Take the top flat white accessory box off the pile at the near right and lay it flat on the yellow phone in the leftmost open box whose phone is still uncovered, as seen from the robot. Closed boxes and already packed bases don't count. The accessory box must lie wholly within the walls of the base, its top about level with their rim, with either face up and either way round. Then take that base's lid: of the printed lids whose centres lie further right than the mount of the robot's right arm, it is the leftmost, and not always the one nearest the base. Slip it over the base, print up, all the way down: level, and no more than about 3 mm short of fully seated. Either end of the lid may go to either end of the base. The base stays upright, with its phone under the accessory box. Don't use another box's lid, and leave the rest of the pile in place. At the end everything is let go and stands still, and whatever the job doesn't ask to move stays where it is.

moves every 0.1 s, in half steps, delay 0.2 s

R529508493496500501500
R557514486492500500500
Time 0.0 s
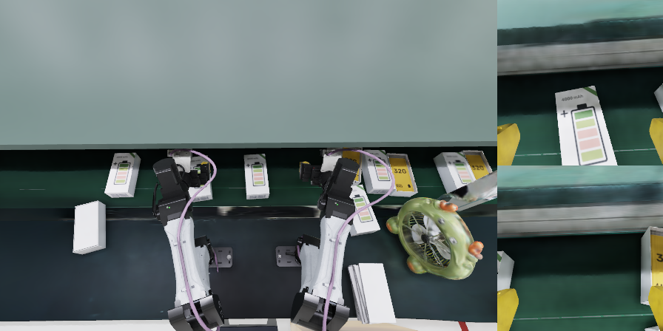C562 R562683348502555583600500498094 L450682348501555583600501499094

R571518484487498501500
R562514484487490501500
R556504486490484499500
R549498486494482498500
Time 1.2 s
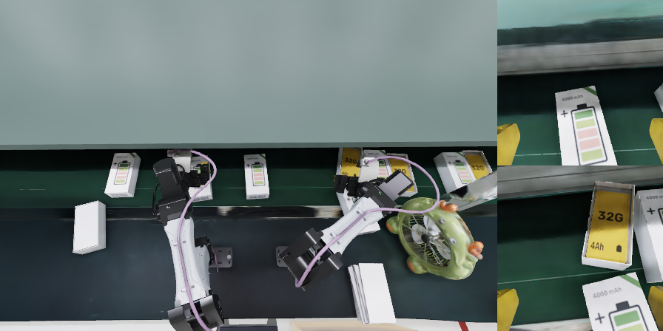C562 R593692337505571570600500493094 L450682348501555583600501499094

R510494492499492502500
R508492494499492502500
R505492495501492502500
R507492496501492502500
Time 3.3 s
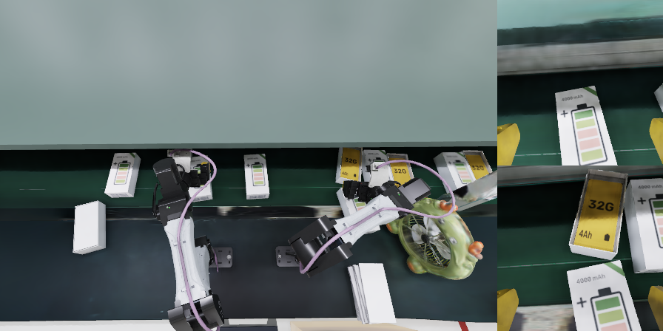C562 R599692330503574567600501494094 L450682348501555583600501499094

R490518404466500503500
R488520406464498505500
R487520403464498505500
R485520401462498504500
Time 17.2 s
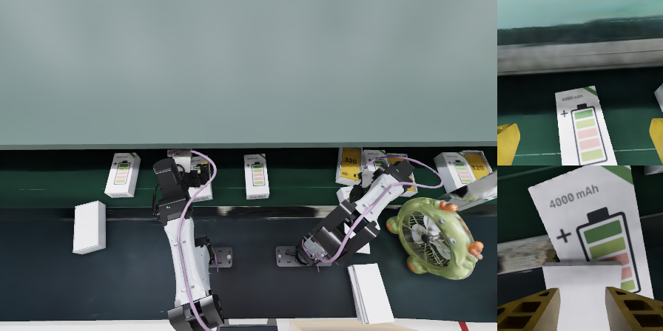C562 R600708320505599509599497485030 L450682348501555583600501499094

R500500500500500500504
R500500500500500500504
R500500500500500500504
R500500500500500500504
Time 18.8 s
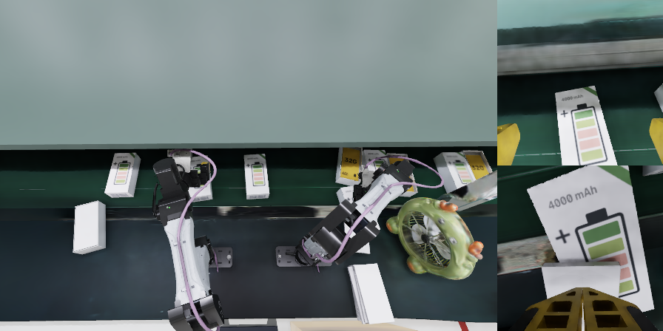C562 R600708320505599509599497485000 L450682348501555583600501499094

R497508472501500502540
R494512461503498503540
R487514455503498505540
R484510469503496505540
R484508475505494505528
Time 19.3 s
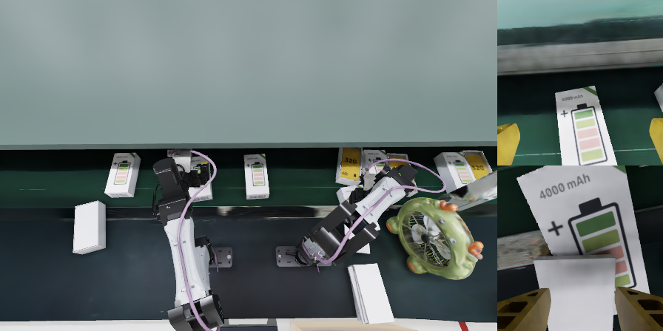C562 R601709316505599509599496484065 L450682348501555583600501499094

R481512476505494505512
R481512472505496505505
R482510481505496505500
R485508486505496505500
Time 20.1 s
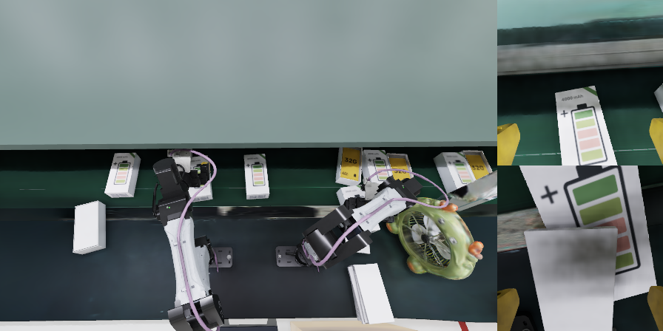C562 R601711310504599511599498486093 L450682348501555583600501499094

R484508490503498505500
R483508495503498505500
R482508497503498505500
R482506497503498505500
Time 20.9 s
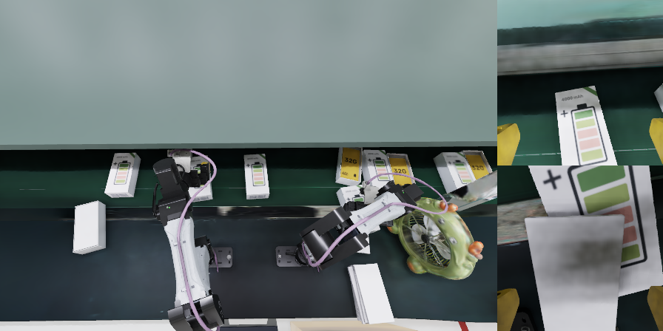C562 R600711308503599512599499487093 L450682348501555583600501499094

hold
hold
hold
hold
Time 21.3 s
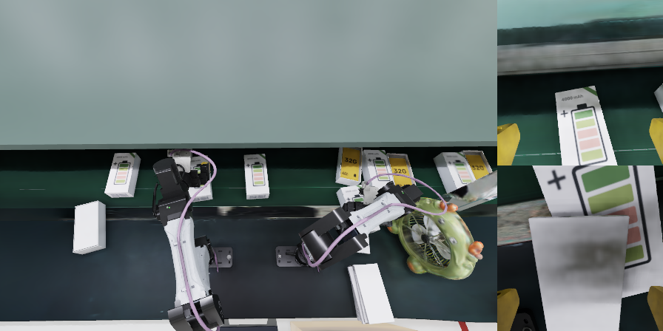C562 R599712308502599513599499487093 L450682348501555583600501499094

R498512499502500494500
R498522501503500488500
R499520502504500486500
R509516505504502486500
R519512507503502488500
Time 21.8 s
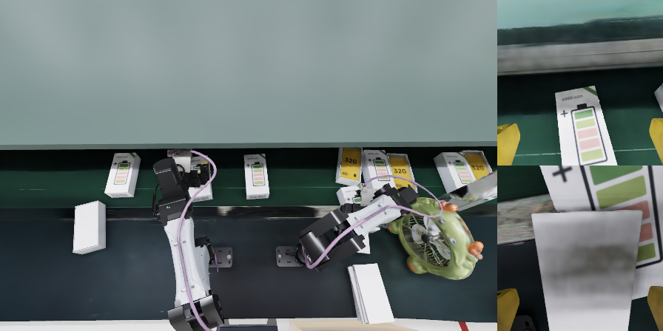C562 R597715306503599513599499487093 L450682348501555583600501499094

R517516507501502490500
R513516506500502492500
R511518505500502494500
R511516505500502494500
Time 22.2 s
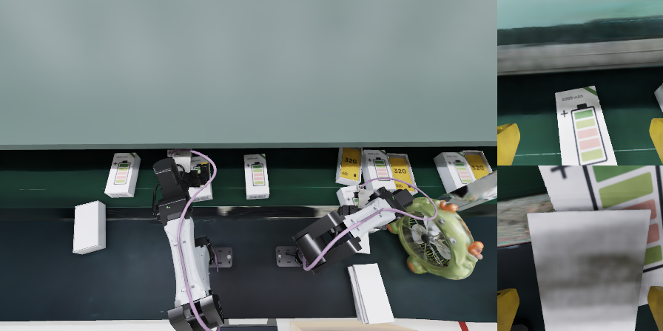C562 R597717307506599515599496487093 L450682348501555583600501499094

R513512506500502494500
R511506505
R511502505
R510502503
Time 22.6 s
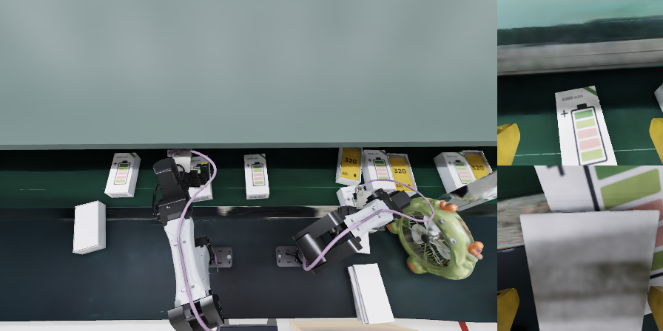C562 R598719307507599515599495487093 L450682348501555583600501499094

R508502502
R508502502
R506502502
R504502501
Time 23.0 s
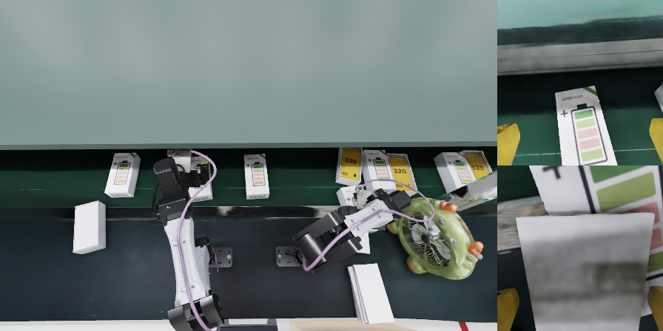C562 R598719307508598516599494487093 L450682348501555583600501499094

hold
hold
hold
hold
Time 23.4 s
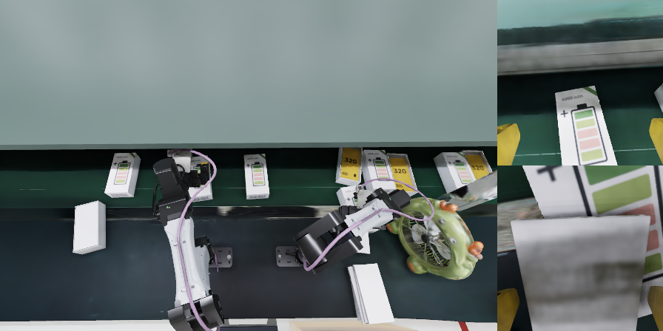C562 R599719307509599515599493486093 L450682348501555583600501499094

hold
R500500500500500500494
R500500500500500500494
R500500500500500500488
R500500500500500500488
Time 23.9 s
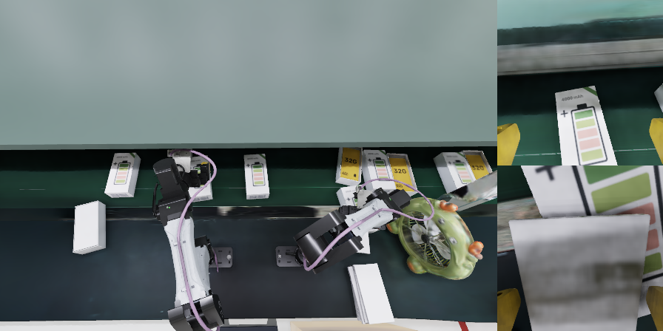C562 R599719307509599514599493486088 L450682348501555583600501499094

R500500500500500500488
R500500500500500500488
R500500500500500500488
R500500500500500500494
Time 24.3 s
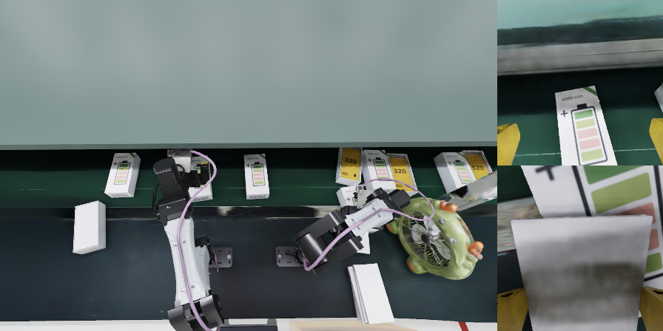C562 R599719307509599514599493486077 L450682348501555583600501499094

R500500500500500500494
R500478500500500500494
R500456500500500500504
R505440520
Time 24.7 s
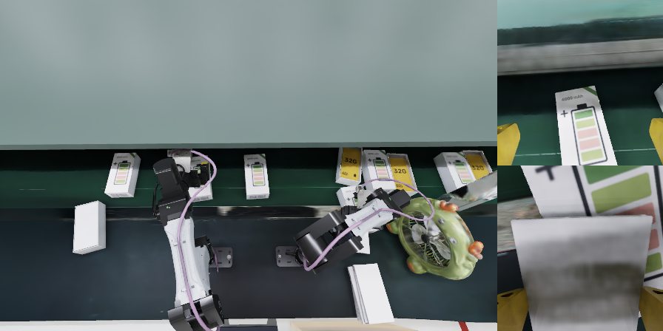C562 R599719307509599514599493486077 L450682348501555583600501499094

R510432540499502498500
R512454563
R511478573495506503500
R511492561495510503500
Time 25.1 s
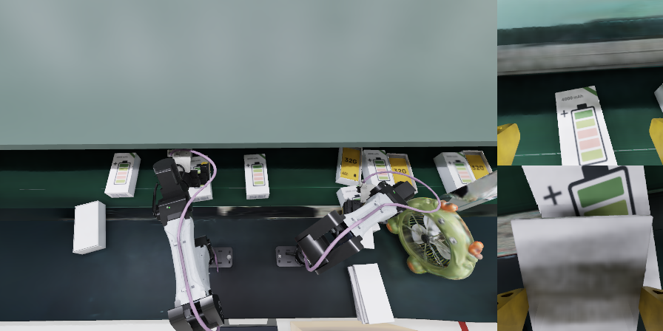C562 R600711314510598515599492488077 L450682348501555583600501499094

R516492564496512501500
R523486570499512498500
R525484569499510496500
R524486573499510496500
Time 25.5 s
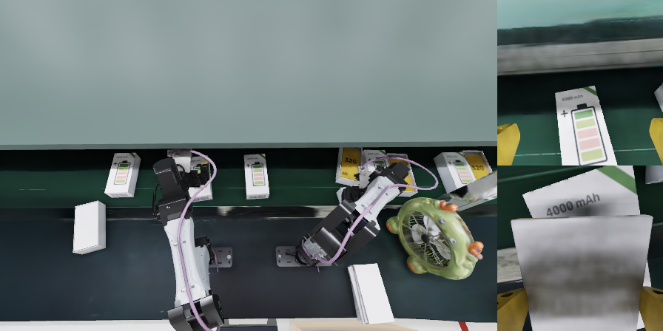C562 R602712325508599511599494487077 L450682348501555583600501499094

R523486575499510496500
R523488570499510496500
R522488572499510496500
R522490572497510497500
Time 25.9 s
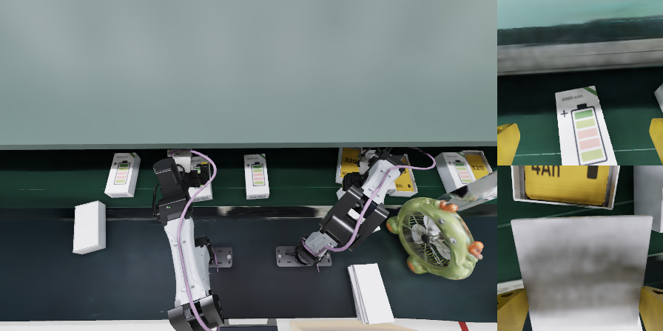C562 R604711338509599510599493485077 L450682348501555583600501499094

R521488568499508498500
R521490570497508497500
R519490569497508497500
R518490565497508497500
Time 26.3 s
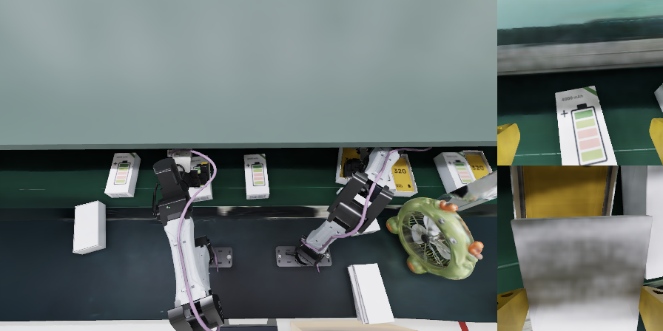C562 R607711350510599509598492483077 L450682348501555583600501499094

R517492567496508499500
R517492569496508499500
R517492560494508498500
R514496557494506498500
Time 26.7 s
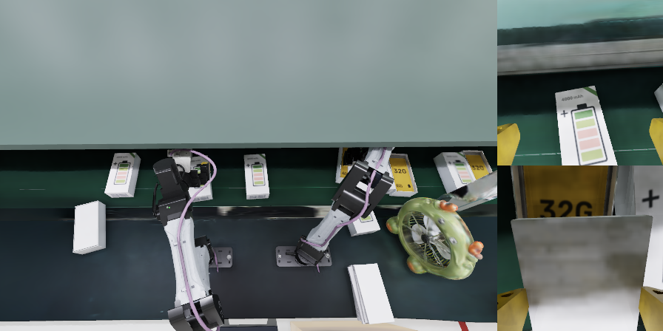C562 R610711362511599508598491481077 L450682348501555583600501499094

R510496546494506500500
R510498540494506500500
R508498533494506500500
R506498518494504500500
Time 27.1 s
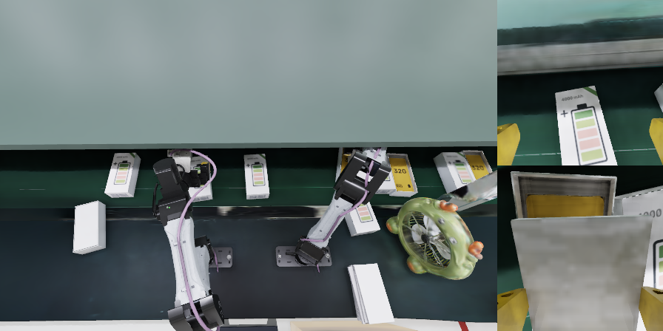C562 R613711373512599507597490479077 L450682348501555583600501499094

R502506507494502500500
R501512498
R503516497
R502520499
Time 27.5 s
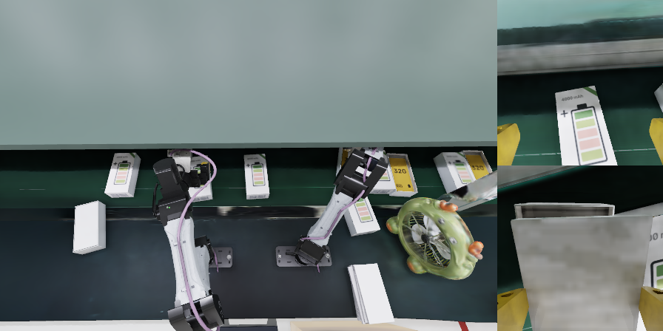C562 R613712376512599506597490478077 L450682348501555583600501499094

R502524501
R502528501
R503526503
R503520503
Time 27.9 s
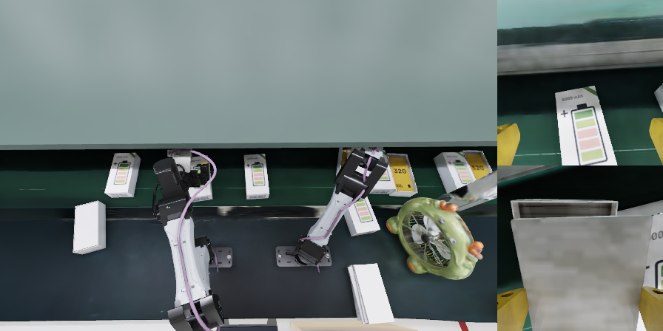C562 R613714376511599505597490478077 L450682348501555583600501499094

R505516503
R504512501
R502512501
R502510499
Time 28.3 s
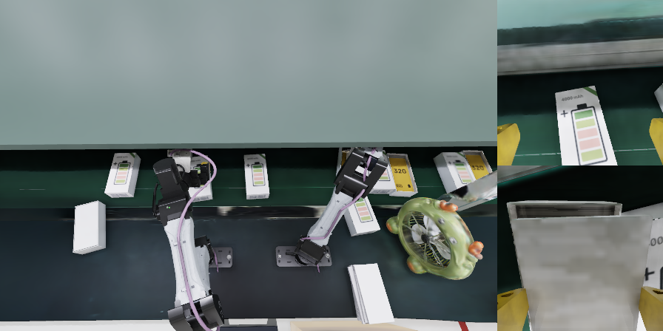C562 R613715377512599505597490478077 L450682348501555583600501499094

R502510499
R502510499
R502506499
hold
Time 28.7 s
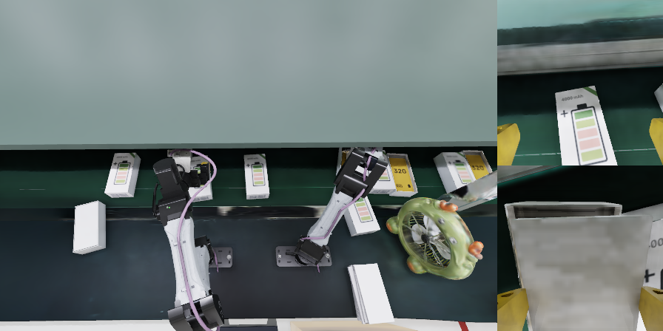C562 R613716377512599504597490478077 L450682348501555583600501499094

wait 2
R498504499
R496510501502496501500
R496512501
R495508503
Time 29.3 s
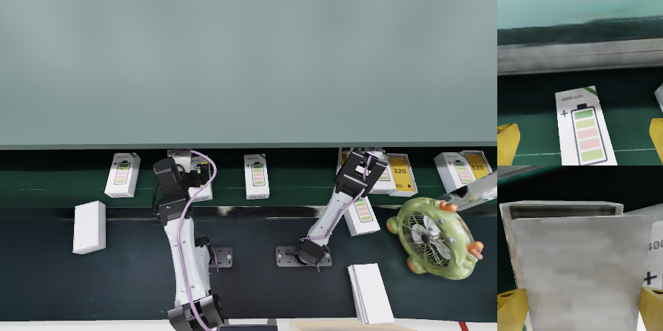C562 R613718376511599503597490478077 L450682348501555583600501499094

R496500507504496499500
R495496511504496499500
R494496509
R496496507
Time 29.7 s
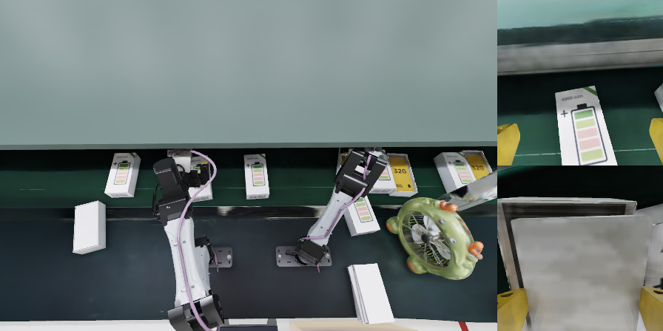C562 R613720376512599503597489478077 L450682348501555583600501499094

R495496505
R497494503
R497494503
R497494503
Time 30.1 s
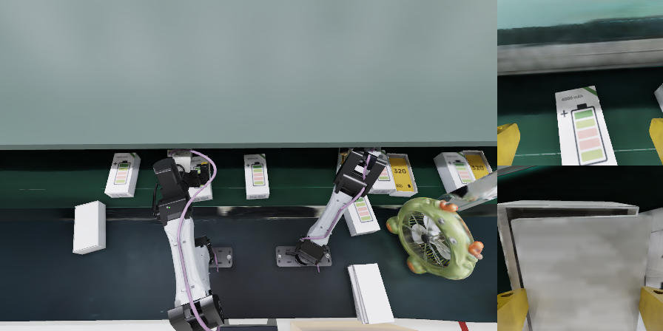C562 R612720377512599503597489479077 L450682348501555583600501499094

R497494503
R497494503
R497494503
R498494501
R499494502
R499494502
R500496500
R500494500
R500494500
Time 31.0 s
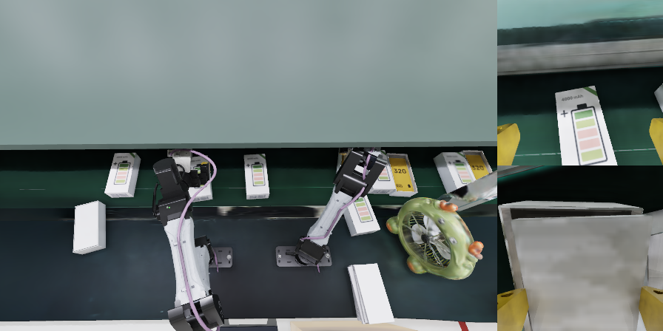C562 R612720377511599504597490480077 L450682348501555583600501499094

R500496500
R500496500
R502496501
R502496501
R500496500
R500496500
R500496500
R500496500
R500496500
R500496500
R500496500
R499496504
R496496507
R493496511
R492496514
R492498514
R491500512
R489504510
R487508511
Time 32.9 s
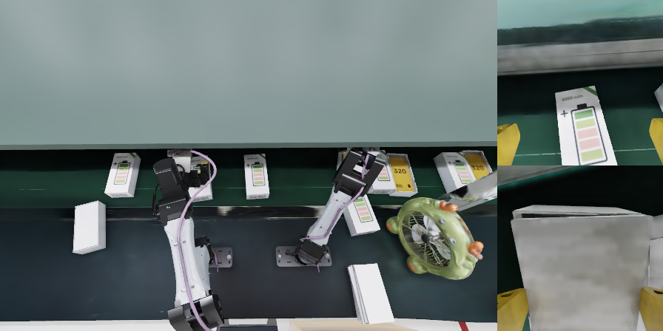C562 R611719379512599505598489481077 L450682348501555583600501499094

R484508512
R482508514
R484508512
R484508512
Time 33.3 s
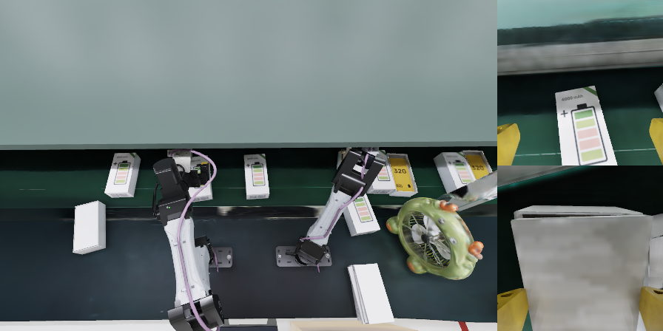C562 R611718379513599504597488480077 L450682348501555583600501499094

R484508512
R484508512
R484508512
R486510513
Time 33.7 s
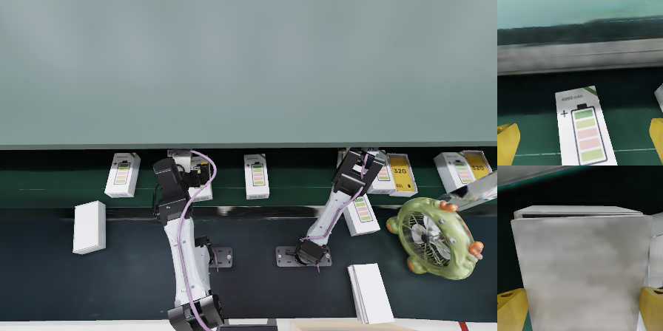C562 R611718379514599504597487479077 L450682348501555583600501499094

R489510510
R495512505
R507512498
R517512492497504497500
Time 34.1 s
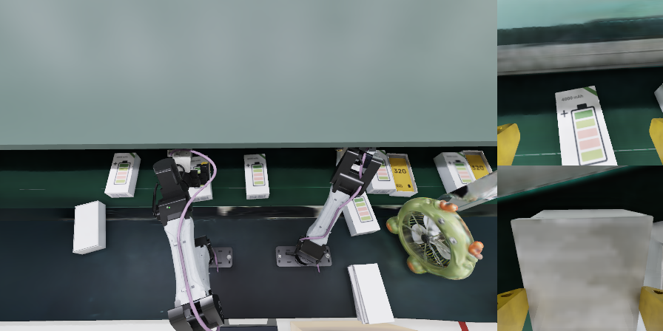C562 R606718381511599506598490482077 L450682348501555583600501499094

R517512492497504497500
R514508493
R512504493
R512504495
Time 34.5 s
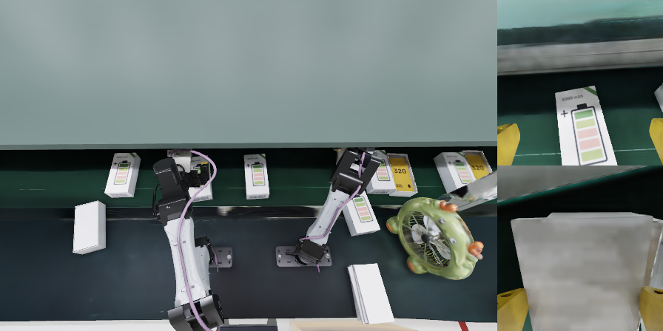C562 R606719381510599506598491482077 L450682348501555583600501499094

R512504495
R510504494
R510504494
R510504494
R507504496
R507504496
R507496496
R505486497
R508484494
R505484491498502499500
R497484487
R488484493
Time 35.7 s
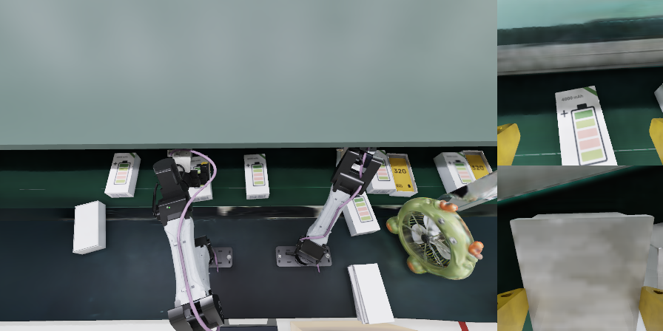C562 R610718380514599505597488479077 L450682348501555583600501499094

R485486494500498506500
R484486491500496506500
R484488491502496507500
R481488493502494507500
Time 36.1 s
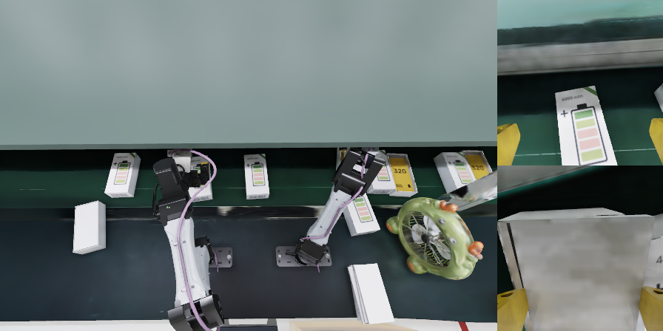C562 R613718379515599504596487477077 L450682348501555583600501499094

R477486494500494506500
R477486494500494506500
R477486494500494506500
R477486494500494506500
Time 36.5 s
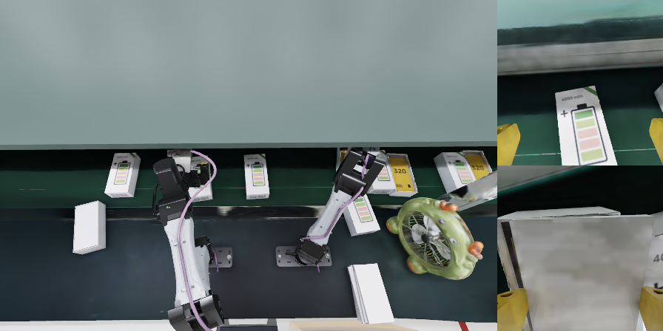C562 R613718379514599504596487477077 L450682348501555583600501499094

R477486494500494506500
R478486496500494506500
R482486497500494506500
R485486500
R492486506
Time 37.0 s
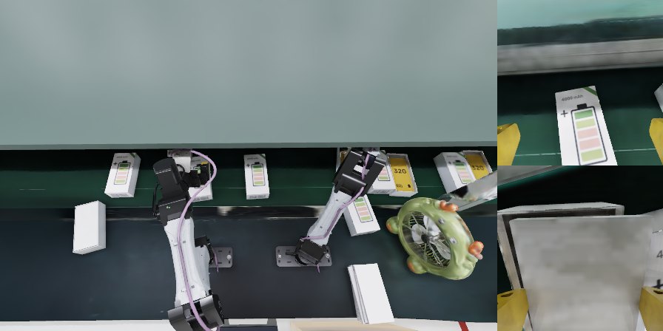C562 R612719377512599502597488478077 L450682348501555583600501499094

R497486510
R502492509
R504496507
R504500507
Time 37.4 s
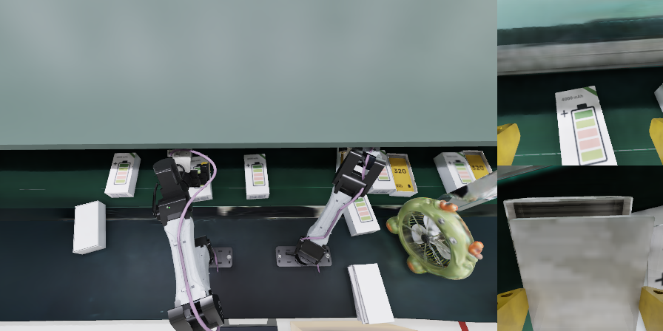C562 R611717377511599504597490479077 L450682348501555583600501499094

R502498507
R503500505
R503500505
R503500503
R503498503
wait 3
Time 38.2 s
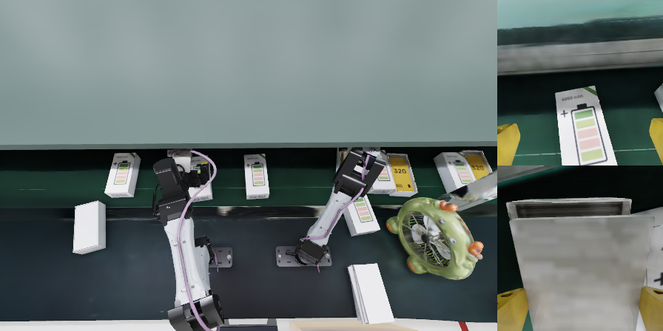C562 R611716377511599504597490479077 L450682348501555583600501499094

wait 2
R500510500496502501500
R499518498491500502500
R499526498491500502500
R496540493489500503500
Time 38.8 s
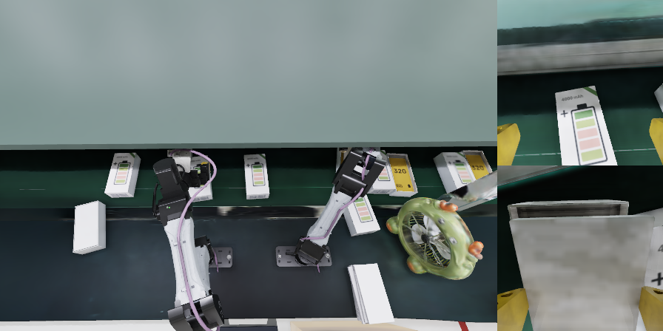C562 R611715378512599506597489479077 L450682348501555583600501499094

R494544490489502503500
R492540492489500503500
R489538495489500503500
R488538499489500503500
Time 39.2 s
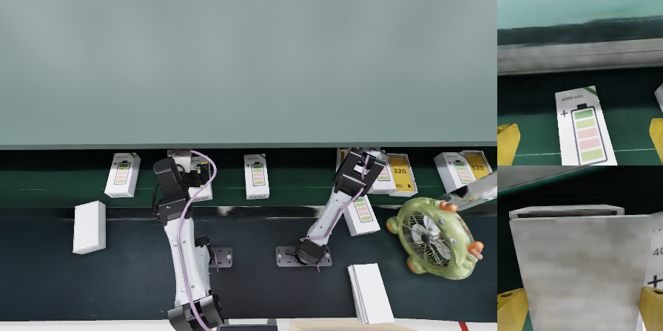C562 R611716379512599505597489479077 L450682348501555583600501499094

R485538502489500503500
R486532505491502502500
R489524503493502502500
R491520502494502500500
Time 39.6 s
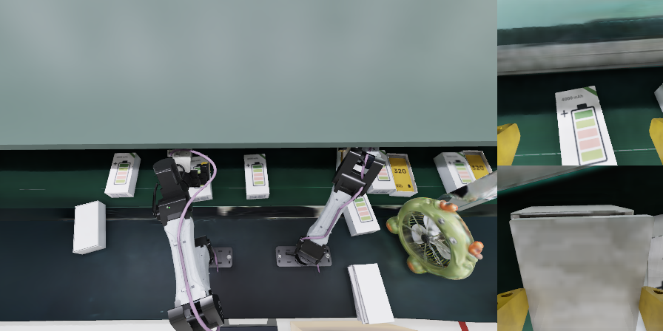C562 R610718379511599504597490480077 L450682348501555583600501499094

R492522500494502500500
R492524498491502502500
R493524496491502502500
R493524496491502502500
